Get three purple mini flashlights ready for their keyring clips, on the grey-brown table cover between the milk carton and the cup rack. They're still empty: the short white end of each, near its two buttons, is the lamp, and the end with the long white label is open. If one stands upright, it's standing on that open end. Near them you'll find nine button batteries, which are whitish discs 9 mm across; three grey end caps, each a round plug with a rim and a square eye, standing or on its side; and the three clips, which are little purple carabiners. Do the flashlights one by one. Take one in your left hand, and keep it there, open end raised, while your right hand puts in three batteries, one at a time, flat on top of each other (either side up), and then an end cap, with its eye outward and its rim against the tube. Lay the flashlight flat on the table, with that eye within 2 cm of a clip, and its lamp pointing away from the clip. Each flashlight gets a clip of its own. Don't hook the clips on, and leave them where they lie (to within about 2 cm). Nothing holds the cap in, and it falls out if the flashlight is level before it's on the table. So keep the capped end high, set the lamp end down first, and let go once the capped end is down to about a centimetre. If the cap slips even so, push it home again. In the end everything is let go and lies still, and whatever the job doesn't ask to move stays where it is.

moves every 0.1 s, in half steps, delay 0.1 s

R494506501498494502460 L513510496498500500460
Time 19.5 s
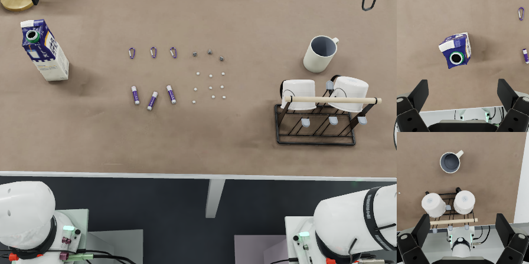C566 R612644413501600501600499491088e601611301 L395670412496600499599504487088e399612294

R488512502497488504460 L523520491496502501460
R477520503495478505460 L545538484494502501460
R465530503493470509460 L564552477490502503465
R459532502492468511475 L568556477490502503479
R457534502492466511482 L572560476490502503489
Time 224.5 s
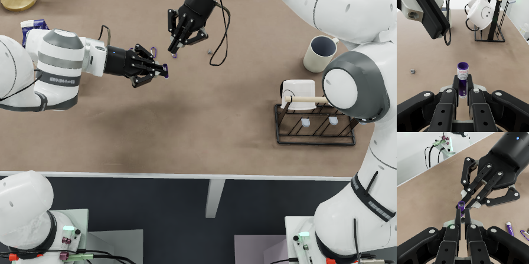C566 R485699400448564443425497566008e583631340 L482716395591540505505500400012e406613302

R471486460501502492493
R475504464501504492493
R485500478501506494493
R492500487501506494493
R497498493503506496493
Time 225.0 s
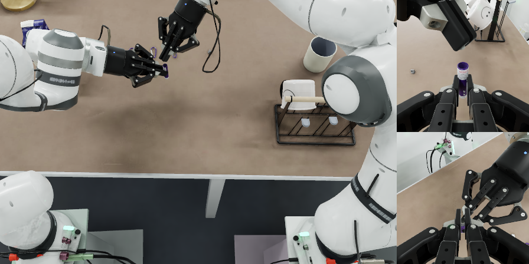C566 R480701394450564442424499565008e582630338 L482716395591540505505500400012e406613302

R499492496503506496493
R498492498503504496493
R498490498
R498492500
R496494501
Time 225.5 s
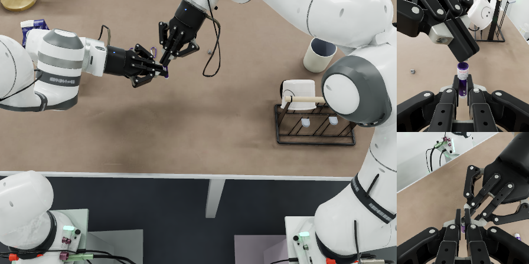C566 R481704393450564442425500566008e582630338 L482716395591540505505500400012e406613302

R496494501
R496494501
R495492503
R495488503
R495486503
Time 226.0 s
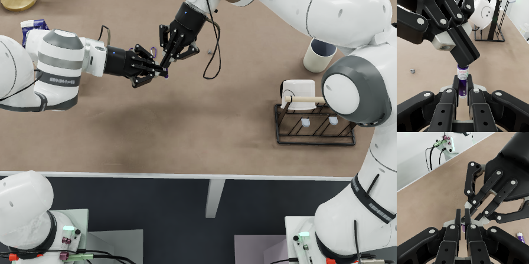C566 R481706393450564442425501566008e582630338 L482717395591540505505500400012e406613302

R495486503
R495486503
R495486503
R495486503
R497486504
R500486502
R502488502
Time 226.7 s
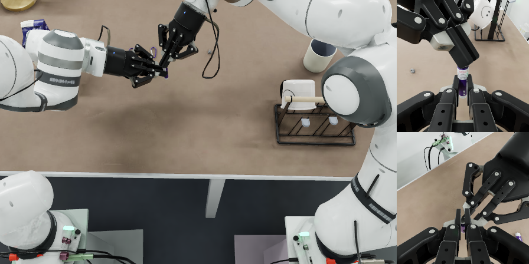C566 R480706393449565443425500567008e581629337 L482717395591540505505500400012e406613302

R502492502
hold
hold
R502504500
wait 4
R500502498498500500522
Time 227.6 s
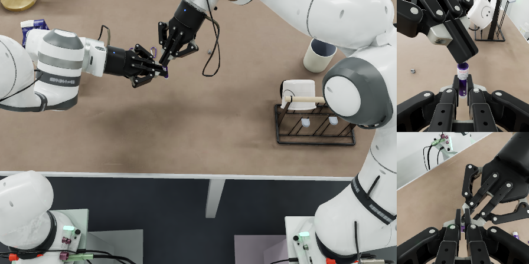C566 R480704393449566444425499567008e582629337 L482716395591540505505500400012e406613302

R500502500498500500522
R500502500498500500522
R500502500500500500511
hold
hold
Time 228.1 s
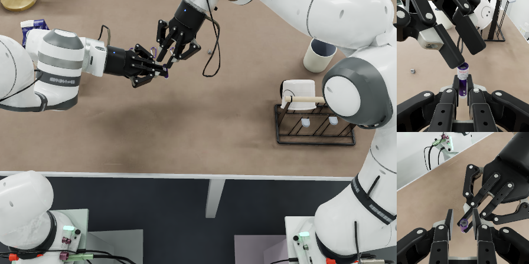C566 R480704393450566444425500566030e582629337 L482716395591540505505500400012e406613302

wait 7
R508498513
R519494523
R538492546502500500500
R553492566506496499500
R552492560506494499500
R548506561516488498540
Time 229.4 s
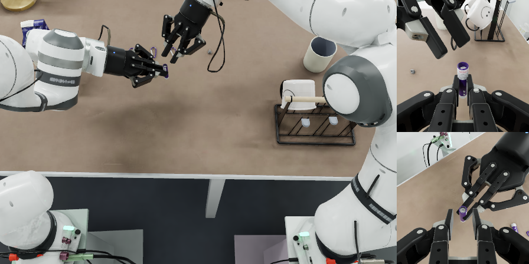C566 R485704398449567445426500568030e582629338 L482716395591540505505500400012e406613302

R544522561527482498540
R542536560535474493540
R538542562542472492537
R533546563544470490524
R530546563546468490511
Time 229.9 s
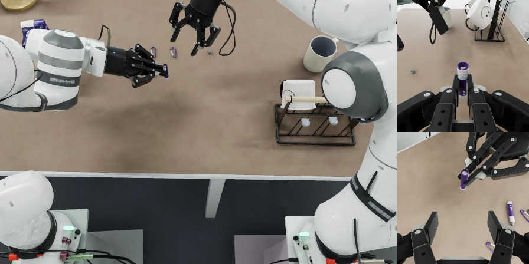C566 R493709409458577453420492559075e583631340 L482716395591540505505500400012e406613302

R532548563544466488500
R531546565544466488500
R533548565542464486500
R535548566541464484500
R535548564541464482500
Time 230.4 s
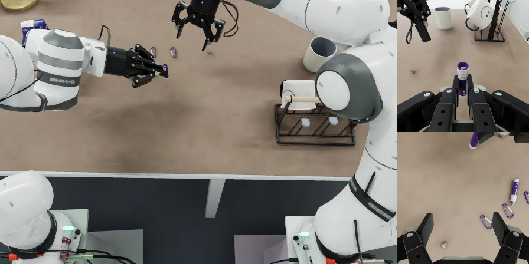C566 R499718419472591469409486540081e580632340 L482716395591540505505500400012e406613302

R535548564539462481500
R538548562537462479500
R540548560535462479500
R538550558533462478500
R537550554531464478500
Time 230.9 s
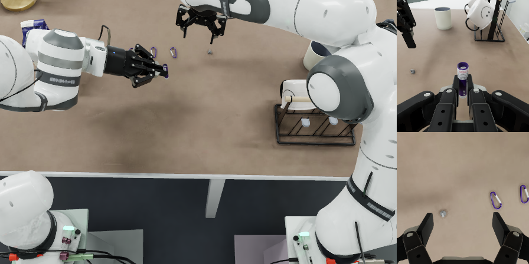C566 R504727431489598487402491518081e577634341 L482716395591540505505500400012e406613302

R531554541525472483500
R524552528518478486500
R520546519512484490500
R516538512507488493500
R515530510505490495500
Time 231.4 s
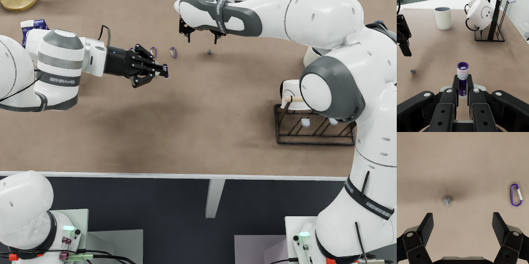C566 R508737436498600497400498505081e575637343 L482716395591540505505500400012e406613302

R513524510505492497500
R513520508505492497500
R511518508505492497500
R511518506505492497500
R511520506505494497500
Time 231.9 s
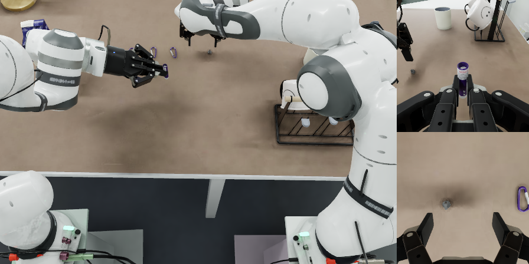C566 R508742437498600497400498504081e575638344 L482716395591540505505500400012e406613302

R511514508505494497500
R513508508505494497500
R511504508505494497500
R511500508505494497500
R511500508505494497500
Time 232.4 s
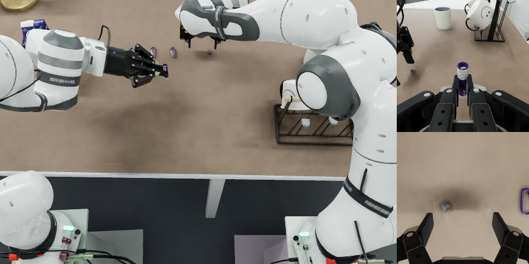C566 R508744437498600497400498504081e574639345 L482716395591540505505500400012e406613302

R511500508505494497500
R509500505505494497500
R508500501502496498500
R504500499
R505498497
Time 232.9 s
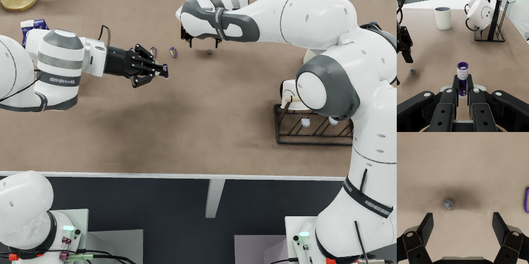C566 R509744438499600499400499502081e574639345 L482716395591540505505500400012e406613302

R502496498
R502496498
R502494498
R502494498
R502494498
R502496498
R503498496
R503500496
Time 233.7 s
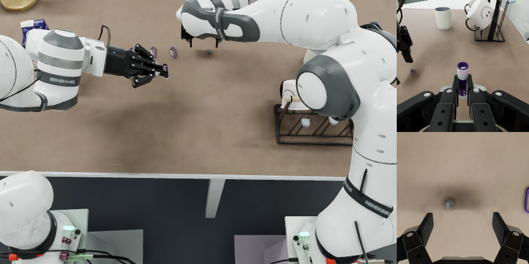C566 R509744438499600500400499501081e574639345 L482716395591540505505500400012e406613302

hold
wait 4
R500504500
R500510500
R500516500
R498520502
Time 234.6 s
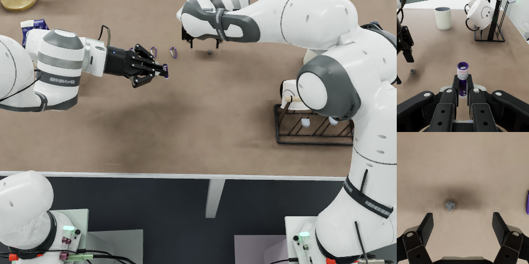C566 R509744437500600499400500501081e574638344 L482716395591540505505500400012e406613302

R497522504
R495524505
R495526505
R495528507
R493524507
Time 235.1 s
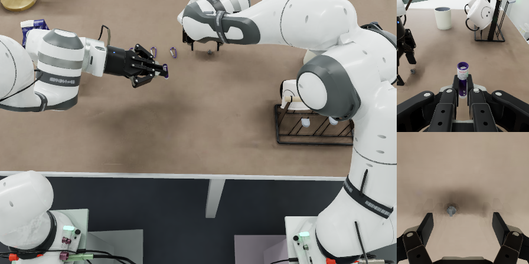C566 R510747436500600499400500501081e575638344 L482716395591540505505500400012e406613302

R493520509
R490516511
R490516511
R490516511
R490514511
R493510509
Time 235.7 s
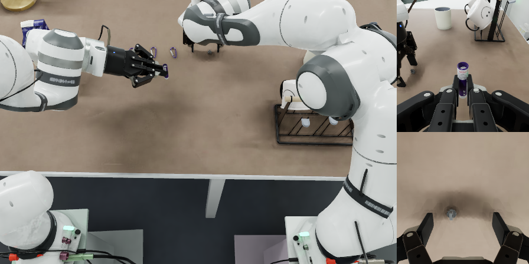C566 R510749436500600499400500501081e574639345 L482716395591540505505500400012e406613302

R493504509
R493498507
R495498503
R496498499
hold
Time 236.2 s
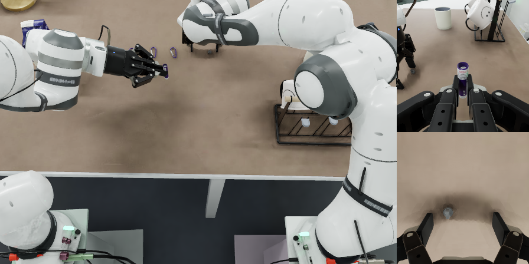C566 R509750438499600500400499501081e574640346 L482716395591540505505500400012e406613302

R501498496
R501498496
R503498496
R503498496
hold
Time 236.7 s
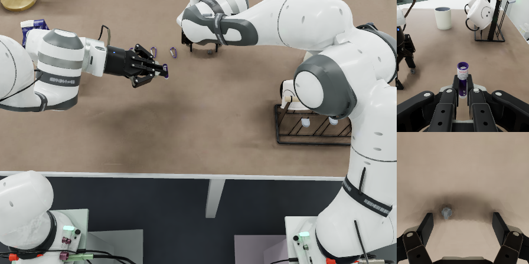C566 R509750438499600500400499501081e574640346 L482716395591540505505500400012e406613302

R502494498500500500490
R502490500500500500490
R502488500500500500481
R504490499500500500489
R505490497500500500481
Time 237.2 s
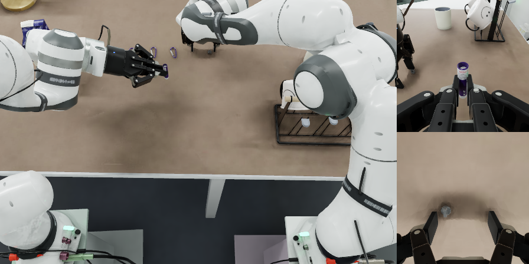C566 R509749438499600499400499501066e574640346 L482716395591540505505500400012e406613302

R507490497500500500489
R507490495500500500481
R507492495500500500489
R507492495500500500480
R507494493500500500489
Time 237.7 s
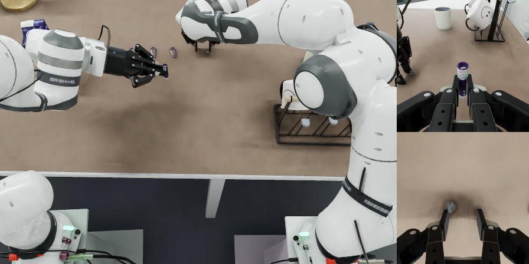C566 R508748438499600500400499501041e574640346 L482716395591540505505500400012e406613302

R507494493500500500480
R507496491500500500489
R507496493500500500480
R507496491500500500489
R507496491500500500491
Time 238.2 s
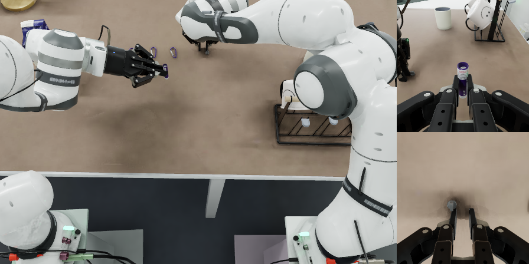C566 R508747438499600500400499501016e574640346 L482716395591540505505500400012e406613302

R507496491
R507496493
R505496493
R505496497
hold
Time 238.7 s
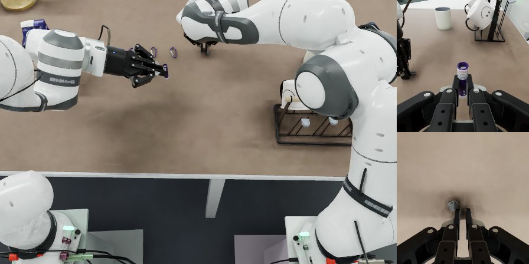C566 R509747437500600500400500501011e574639345 L482716395591540505505500400012e406613302

hold
R496500501
R496502501500500500490
R496502501500500500490
R495502503500500500490
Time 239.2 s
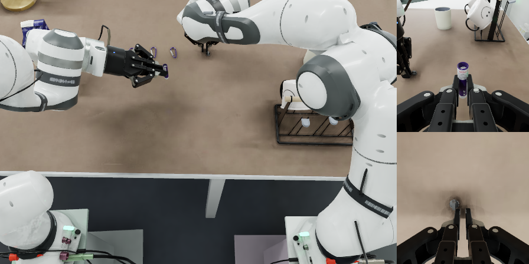C566 R510747437500600500400500501006e574639345 L482716395591540505505500400012e406613302

R495502503
R497502504
R497502504
R497502504
R497502504
R497502504
R497502504
R497502504
R497502504
R497502504
R497502504
R497502504
R497502504
R498502502
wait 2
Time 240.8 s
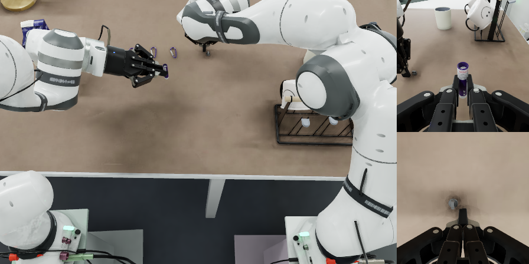C566 R509747437500600500400500501000e574639345 L482716395591540505505500400012e406613302

hold
hold
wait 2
R502500498500500500520
R502498498500500500520
R502498498500500500540
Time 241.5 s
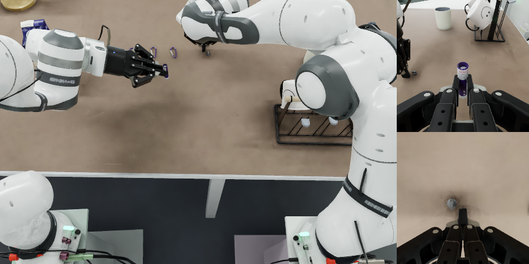C566 R509747437500600500400500501008e574639345 L482716395591540505505500400012e406613302

R502498498500500500526
R502498498500500500520
R502498498500500500509
hold
hold
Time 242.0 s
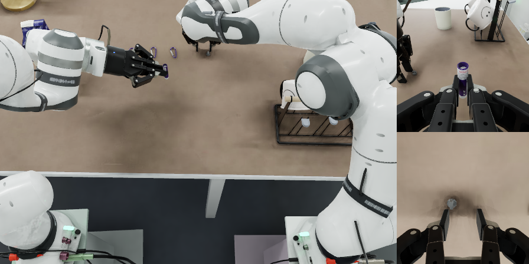C566 R509747438500600500400500501041e574639345 L482716395591540505505500400012e406613302

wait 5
R502500498500500500520
R502502498500500500520
R502506500500500500539
R500508502500500500526
R500512512500500500520
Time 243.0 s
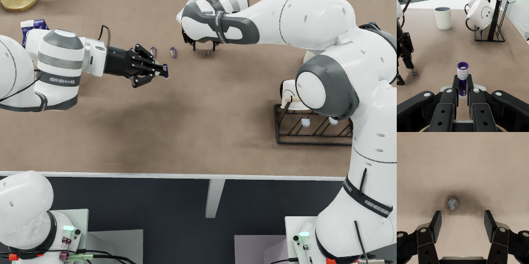C566 R509747438500600500400500501067e574639345 L482716395591540505505500400012e406613302

R499516522500500500509
R497516522
R494516527
R492516529
R492516529
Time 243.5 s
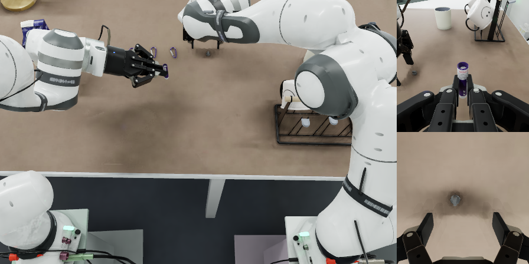C566 R510747439500600500400500502081e574640346 L482716395591540505505500400012e406613302

R492514525
R493514519
R494508515498496500490
R494502513498496500490
R494500511498496500480
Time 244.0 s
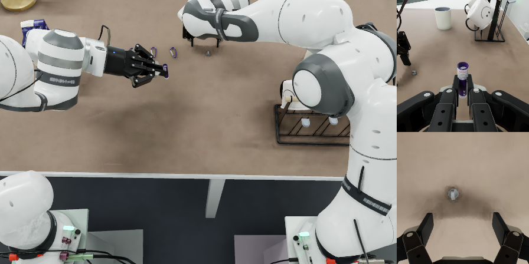C566 R510748442499600500400499503076e574642347 L482716395591540505505500400012e406613302

R493500509500494500489
R493502509500494500480
R493502507498494500489
R493500507498494500481
R493500507498494500489
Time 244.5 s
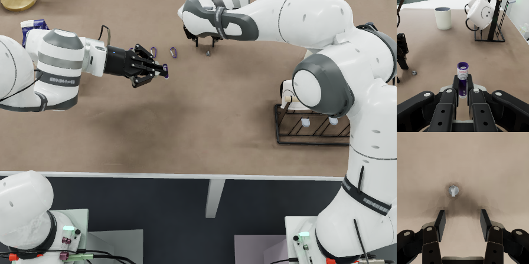C566 R510747442500600500400500503051e574642347 L482716395591540505505500400012e406613302

R493502507500494500481
R493504505500494500489
R493504505498494500481
R493504505498494500489
R493504505500496500480
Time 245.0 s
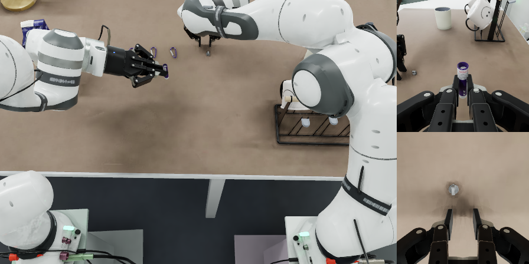C566 R510746442500600500400500502026e574642347 L482716395591540505505500400012e406613302

R495504505500498500489
R497504504500500500490
hold
hold
hold
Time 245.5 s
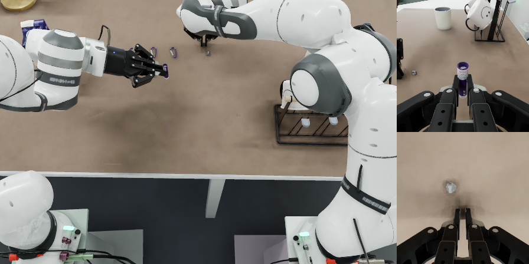C566 R509747443500600500400500501011e573643348 L482716395591540505505500400012e406613302

hold
hold
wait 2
R502498498500500500490
R502498498500500500490
R502498498500500500490
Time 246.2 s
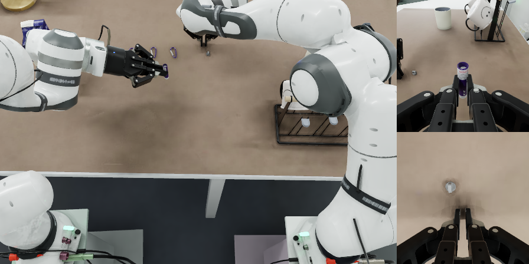C566 R509747443500600500400500501006e573644348 L482716395591540505505500400012e406613302

hold
hold
hold
hold
hold
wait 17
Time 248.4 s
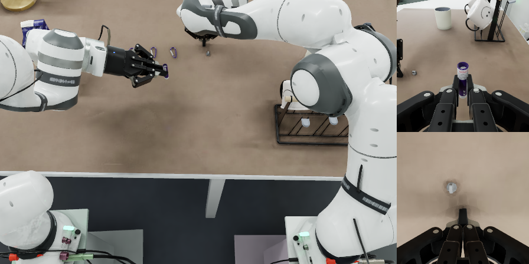C566 R509747443500600499400500501000e573643348 L482716395591540505505500400012e406613302

hold
R500492500
R500484500
R500468500498502502500
R500454498495506505500
R503456494486514510532
R503462492479522517532
R499474492470530524531
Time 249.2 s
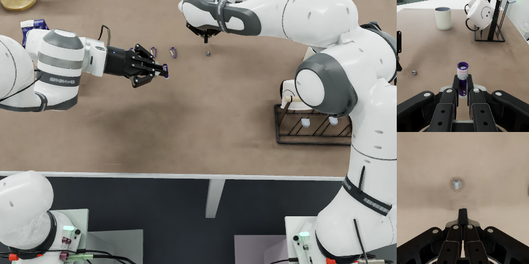C566 R511741442499600498400499503008e575641347 L482716395591540505505500400012e406613302

R497482495468534528518
R492486497464536527505
R486490498462538527500
R482494501460538527500
R477498505460538527500
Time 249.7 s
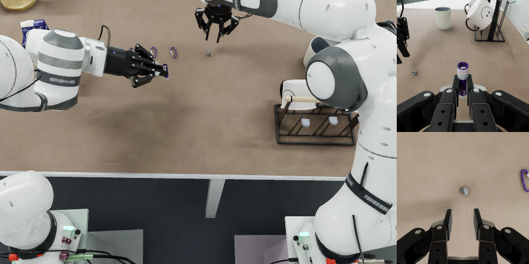C566 R516736439486597480403490522033e581641349 L482716395591540505505500400012e406613302

R477498507458538524500
R477498507458538524500
R477496509456538524500
R477494509456536524500
R479492509454536522500
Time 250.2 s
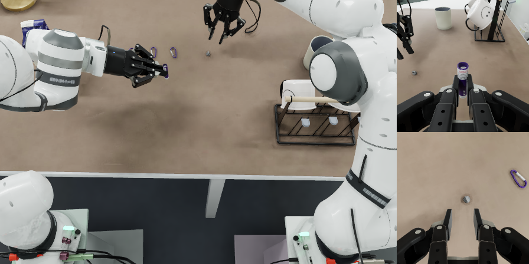C566 R518734437471588463411489544033e585647355 L482716395591540505505500400012e406613302

R479490509455534520500
R479492509455532520500
R478494511455530518500
R476502513463524517500
R475512517472520514500
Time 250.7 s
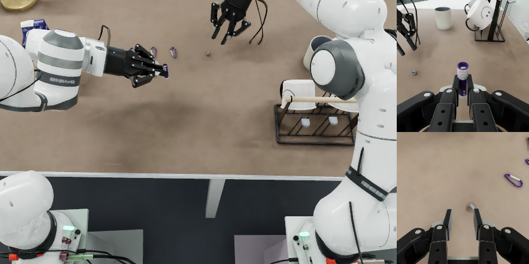C566 R520733435458574448420497560033e588656360 L482716395591540505505500400012e406613302

R471518516480516513500
R470512514484512510500
R470504512489510509500
R472498512491508509500
R474496512493508509500
